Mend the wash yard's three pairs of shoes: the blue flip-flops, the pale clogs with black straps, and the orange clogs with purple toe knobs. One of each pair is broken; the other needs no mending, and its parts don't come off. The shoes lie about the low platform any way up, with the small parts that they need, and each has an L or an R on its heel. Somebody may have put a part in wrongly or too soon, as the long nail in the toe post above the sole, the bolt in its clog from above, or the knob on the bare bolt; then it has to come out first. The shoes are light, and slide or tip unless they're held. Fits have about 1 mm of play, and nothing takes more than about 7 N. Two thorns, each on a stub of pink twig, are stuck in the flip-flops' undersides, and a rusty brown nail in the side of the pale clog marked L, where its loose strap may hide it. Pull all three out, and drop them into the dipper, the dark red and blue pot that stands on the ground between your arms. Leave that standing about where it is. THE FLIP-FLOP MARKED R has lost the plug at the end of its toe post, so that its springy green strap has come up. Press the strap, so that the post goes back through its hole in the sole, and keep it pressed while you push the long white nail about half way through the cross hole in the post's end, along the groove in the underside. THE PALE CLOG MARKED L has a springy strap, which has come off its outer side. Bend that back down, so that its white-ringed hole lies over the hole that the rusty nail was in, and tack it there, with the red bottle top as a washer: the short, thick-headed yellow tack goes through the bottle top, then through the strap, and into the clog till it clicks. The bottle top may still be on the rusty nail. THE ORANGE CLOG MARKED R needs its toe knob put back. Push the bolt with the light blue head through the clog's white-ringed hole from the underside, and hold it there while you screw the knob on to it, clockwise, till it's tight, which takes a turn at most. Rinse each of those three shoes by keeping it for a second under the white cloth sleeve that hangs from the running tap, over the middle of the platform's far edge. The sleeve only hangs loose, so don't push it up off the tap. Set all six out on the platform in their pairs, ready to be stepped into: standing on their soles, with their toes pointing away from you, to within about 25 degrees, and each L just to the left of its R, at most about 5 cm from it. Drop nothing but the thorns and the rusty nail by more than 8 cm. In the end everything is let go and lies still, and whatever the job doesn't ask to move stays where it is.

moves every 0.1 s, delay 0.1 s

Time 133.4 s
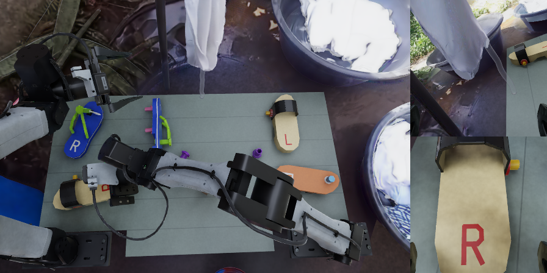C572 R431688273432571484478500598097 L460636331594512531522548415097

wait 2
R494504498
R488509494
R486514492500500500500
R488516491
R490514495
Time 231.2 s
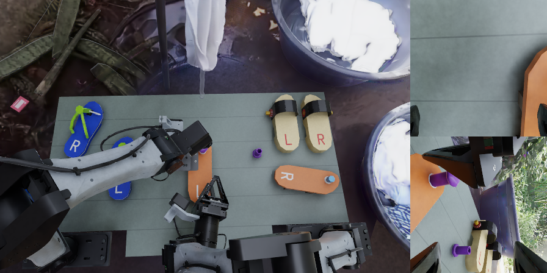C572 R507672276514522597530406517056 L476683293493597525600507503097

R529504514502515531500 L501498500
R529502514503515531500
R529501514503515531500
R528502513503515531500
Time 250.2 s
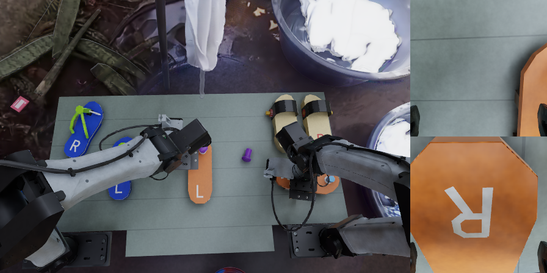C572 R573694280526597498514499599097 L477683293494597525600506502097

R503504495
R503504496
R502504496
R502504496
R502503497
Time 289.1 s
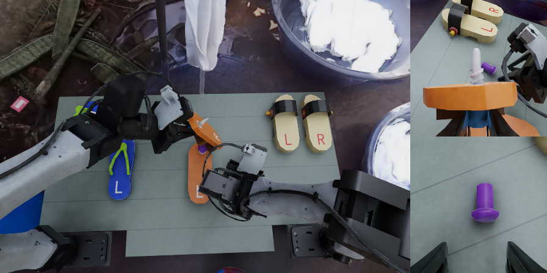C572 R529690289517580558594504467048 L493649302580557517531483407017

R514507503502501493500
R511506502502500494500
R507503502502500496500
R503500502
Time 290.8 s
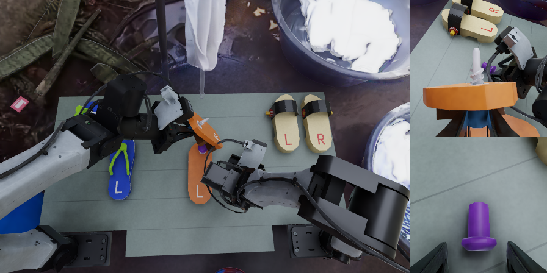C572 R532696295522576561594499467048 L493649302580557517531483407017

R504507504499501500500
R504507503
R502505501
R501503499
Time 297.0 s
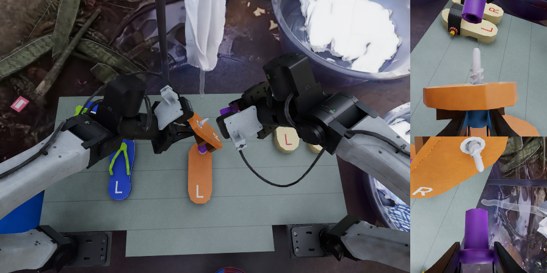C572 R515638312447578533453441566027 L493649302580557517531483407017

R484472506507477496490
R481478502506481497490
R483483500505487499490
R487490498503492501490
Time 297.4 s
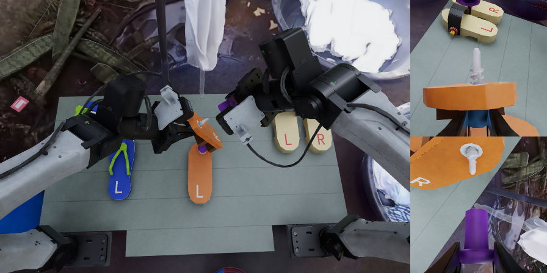C572 R513634314448581527438443554027 L493649302580557517531483407017

R489494496501494502490
R490497495500496502490
R490499495499496502490
R490501494498497502490
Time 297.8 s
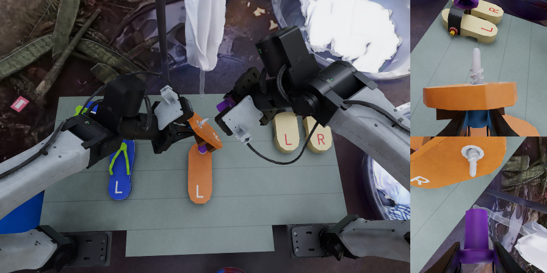C572 R512635313448582526437443552027 L493649302580557517531483407017

R490503494498497501490
R491502494498497502490
R492500495499497502490
R493499495499497502490
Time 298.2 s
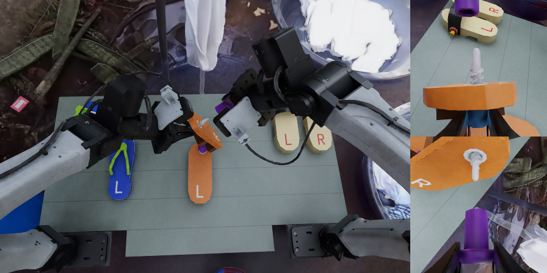C572 R511636313449582525436444552027 L493649302580557517531483407017

R493499495499497502490
R493499495499498502490
R493499495499498502490
R493499495499498502490
R495500496
R497500498
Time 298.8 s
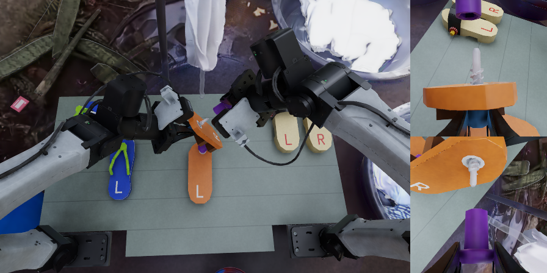C572 R510635312447581524436443551027 L493649302580557517531483407017

hold
hold
hold
hold
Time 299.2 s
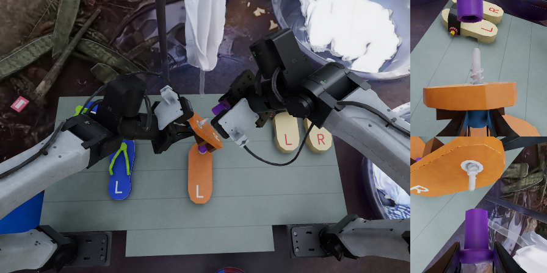C572 R509635312446581523436443551027 L493649302580557517531483407017

R498502498
R496504497499500500490
R495505495
R495505496
R495504496
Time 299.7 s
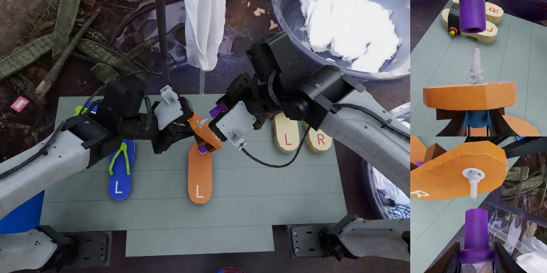C572 R507637310446581522435443550027 L493649302580557517532483407017

R496504497499501500490
R498503498
R500502500
hold
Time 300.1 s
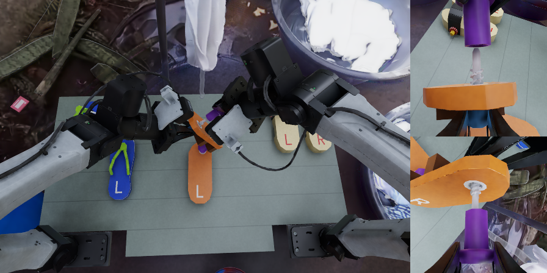C572 R506638309445581521435443550027 L493649302580557517532483407017

hold
hold
hold
hold
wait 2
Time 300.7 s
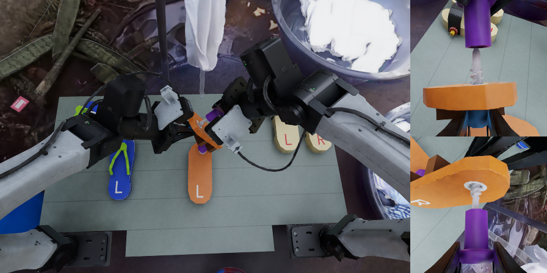C572 R506638309446581521435443551027 L493649302580557517532483407017

hold
hold
hold
hold
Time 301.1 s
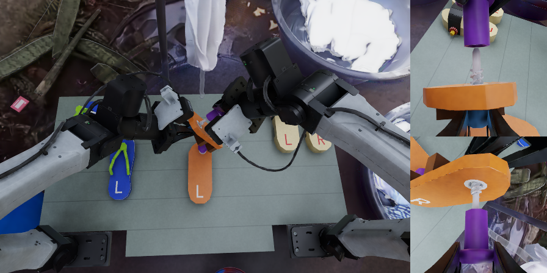C572 R506638309446581522435444551027 L493649302580557517532483407017

R499503500
R497505500499501500490
R498506499
R497506497
R496504496
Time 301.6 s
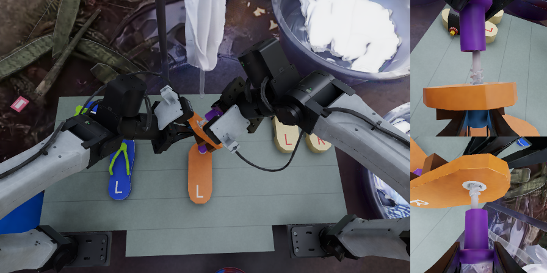C572 R505639310446581522436444552027 L493649302580557517532483407017

R495503495500499500490
R495503495
R497503496
R499502497
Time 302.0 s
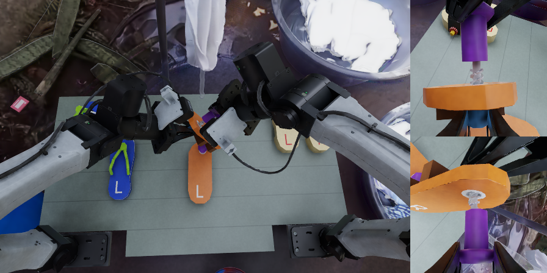C572 R504639309446581522436443551027 L493649302580557517532483407017

R499502498
R499502498
R499502498
R500501498
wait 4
R498501498
R497501498 L500500501
R496501498
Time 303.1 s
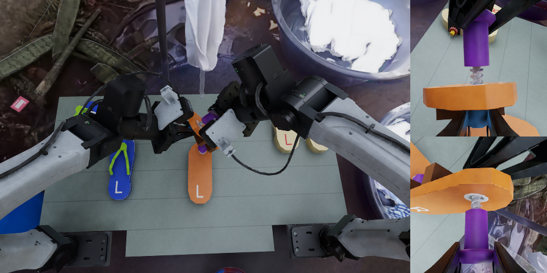C572 R504640308446582522435444551027 L493649302580557517532483407017

R496501499
R497501499 L500500500
R498500500 L501500500
R499500500
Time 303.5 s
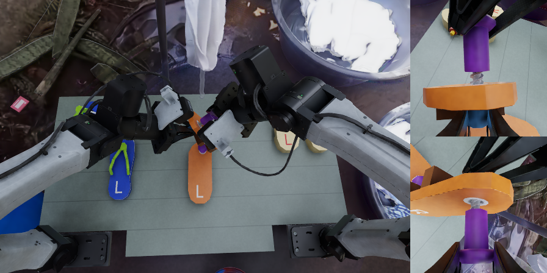C572 R503641308446581522435444551027 L493649302580557517532483407017

R500501499
R500501498 L500500501501500501490
R500501497499500500490 L499501502
R499499496498499500490 L499501503501499501490
R498499496 L499501504502498502490
R497498497499499501490 L500500502501499501490
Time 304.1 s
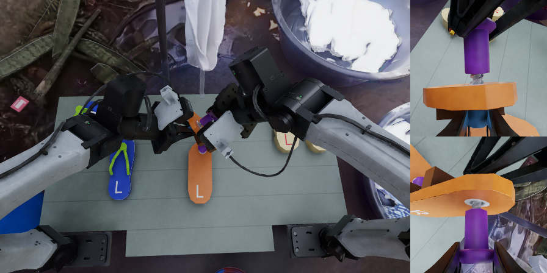C572 R503641308446582521435444552027 L493649301580557516532482407017

R497497498 L500499500500500500490
R498497499500499501490
R498497501
R499498501501500500490 L501499501
R499498501
R498499500
R498500500
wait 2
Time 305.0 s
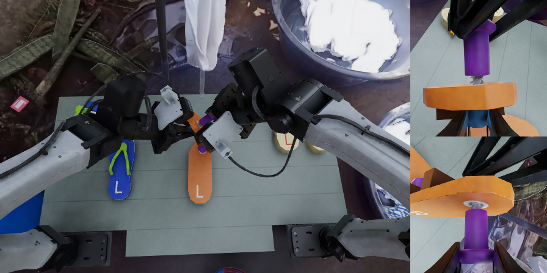C572 R502641307446581522435444551027 L493649301580557516532482407017

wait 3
R499499500500500500529
R499499500500500500529
R499499500500500500523
hold
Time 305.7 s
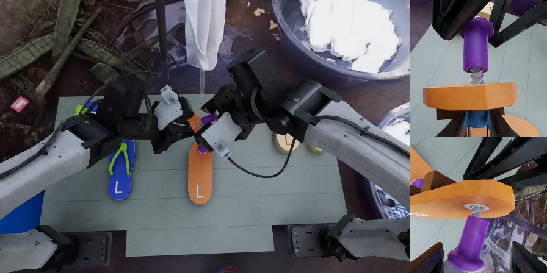C572 R502641307446582522435444551055 L493649302580557517532483407017

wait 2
R500496501500499501500
R500494500
R503480501502498504500
R505465502504498507500
R504461503505498507500
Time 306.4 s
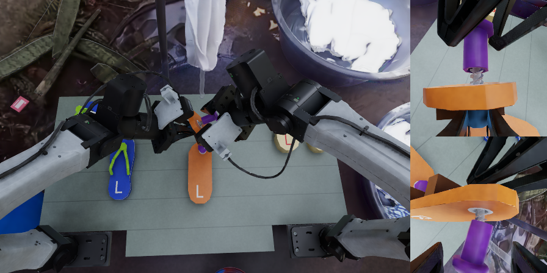C572 R502641306446582519435445552055 L493649302580557517532483407017

R513463493501496509500 L501501500501500501490
R522470480496495509500 L502502500501499501490
R519477483497495508500 L501502501
R521486477495494510500 L507510495502500501490
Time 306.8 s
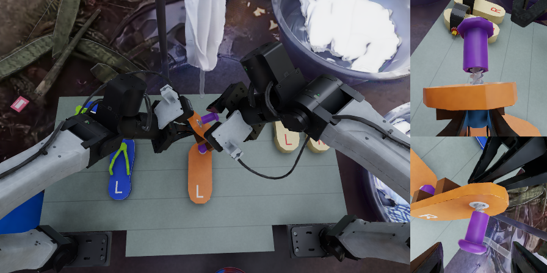C572 R506634303440579516438442553055 L492649302580558518533484407017

R527495473491494511500 L514517489504502501490
R527497475491494511500 L514522485502502501490
R526495476493494512500 L514535475501504503490
R526498475493495512500 L517539472504505502490
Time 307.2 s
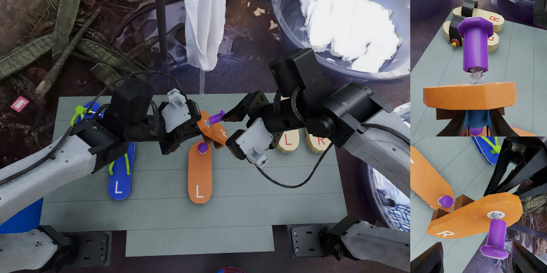C572 R514635296434575506441443558055 L498649301582553520529491405017

R529501474492495511500 L520539468507506502490
R525504478492497509500 L517537467505507502490
R520506484494499507500 L512533470504506502490
R516508488495500505500 L508527475504505501490
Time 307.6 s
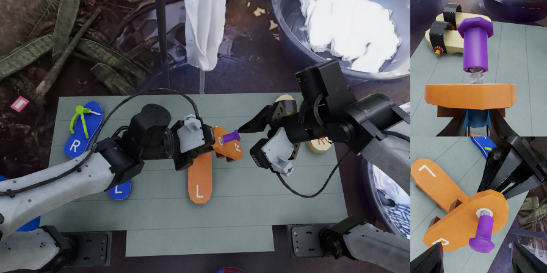C572 R523639291429570498445446564055 L507656292586548518521499402017

R514506490496501504500 L506524478503504502490
R513504492497501503500 L504523481502504502490
R510501493498501503500 L501521484502503503490
R506501493 L498518487502502503490
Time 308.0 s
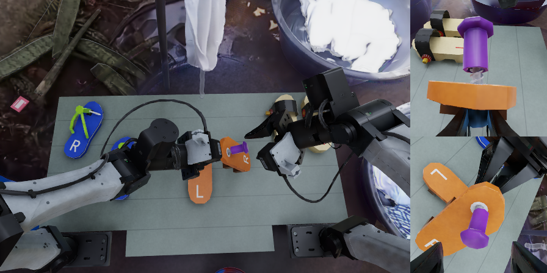C572 R526643289428570495447450569055 L511658288588545516516503401017

R503501492500499502500 L496515490502501502490
R501502493 L496513491
R499502494501499502500 L496514491501501502490
R499503494500499502500 L496513490501502502490
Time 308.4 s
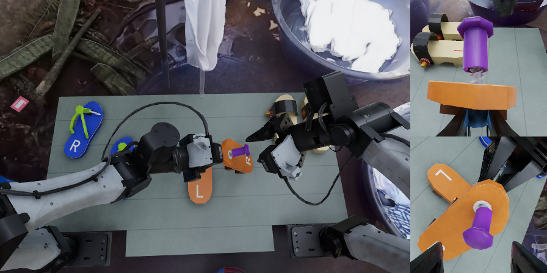C572 R526645288428570494447451569055 L512658287588544517516505401017

R499501493 L496513491
R499499493 L496514491
R499498494 L496514491
R499497495 L495514491
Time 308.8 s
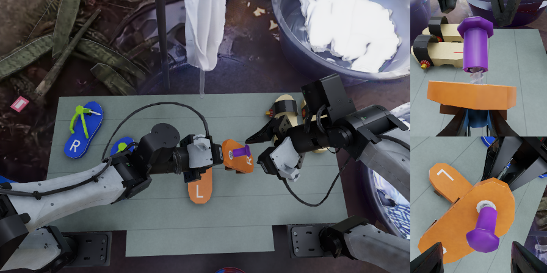C572 R526646287428570494447452570055 L512657287589543517516506401017

R500496495 L495514491
R500496495 L495514492
R500496495 L496512493
R500497496 L498507497
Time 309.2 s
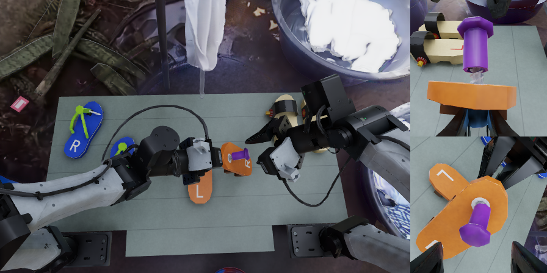C572 R526646287428569494447451570055 L511660285588545515514505401017

R500497497 L499503499
R499499498
R500499499
hold
